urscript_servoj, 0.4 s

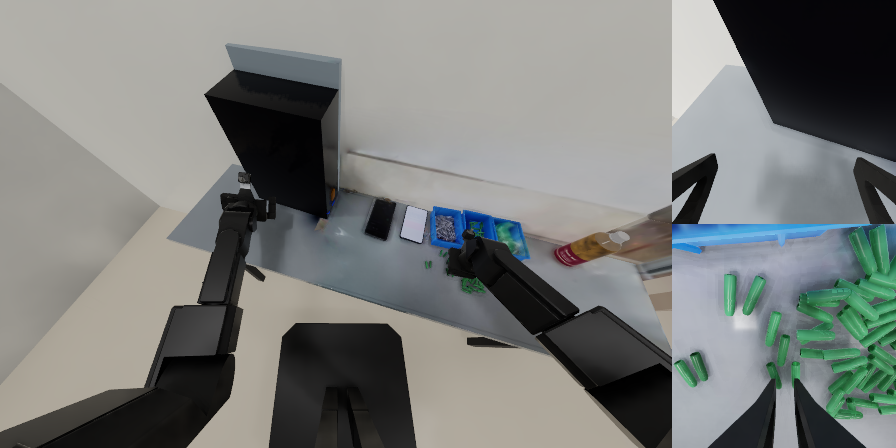R joints -3 35 27 -84 -47 -34 70, 414 -346 22, -1 0 -100, -31 -95 0, 13. L joints 6 -9 1 86 -1 1 -34, 608 288 146, 84 13 -53, 4 -98 -18, 99. Torso joints 0. Base. Camera 219 27 655, 51 0 -86, 0 -100 0
servoj([-0.0561, 0.6168, 0.4635, -1.4670, -0.8148, -0.5999, 1.2166]) # right
rq_move(221) # right
servoj([0.1006, -0.1620, 0.0101, 1.4939, -0.0192, 0.0156, -0.5939]) # left
rq_move(2) # left
set_torso([0.000])
set_base([0.000, 0.000, 0.0000])

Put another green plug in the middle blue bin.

servoj([-0.0561, 0.6212, 0.4626, -1.4614, -0.8171, -0.5951, 1.2152]) # right
rq_move(222) # right
rq_move(3) # left
set_base([0.000, 0.000, -0.0001])
